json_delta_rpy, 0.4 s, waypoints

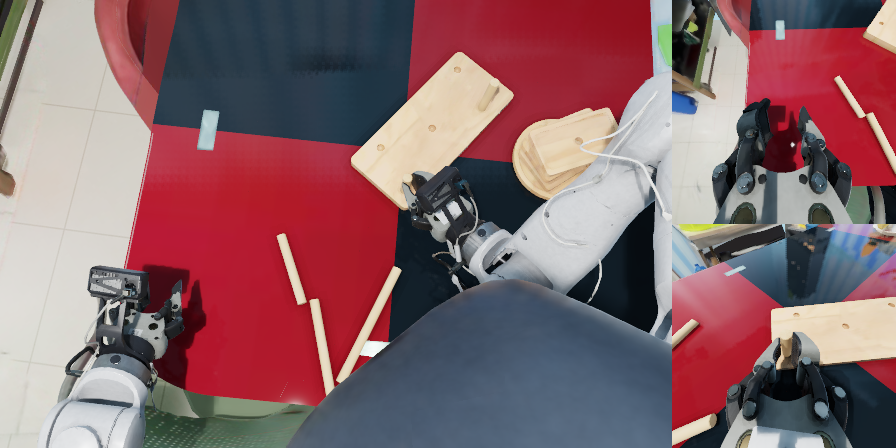R 387 -274 58, 95 9 -29, 9 -100 -1, 15. L 458 141 130, 60 -56 -57, -68 -73 0, 35. Camera 192 19 997, 22 -16 -96, -59 -81 0

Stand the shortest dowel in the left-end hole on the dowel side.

{"right": {"position": {"x": -5.2, "y": 0.4, "z": -5.2}, "rotation": {"roll": 0.2, "pitch": -1.7, "yaw": 0.0}, "grip": 0.00}, "left": {"position": {"x": 0.0, "y": -0.1, "z": -0.1}, "rotation": {"roll": 0.1, "pitch": 0.0, "yaw": 0.2}, "grip": 0.30}}
